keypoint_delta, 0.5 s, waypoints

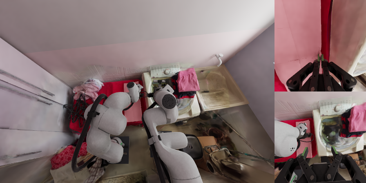R 149 729 311, 0 87 49, 100 -1 2, 91. L 24 1059 404, 24 97 2, 97 -24 9, 9. Camera 1119, 0 91 42, 100 0 0

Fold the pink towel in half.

L500500499526494503476507498
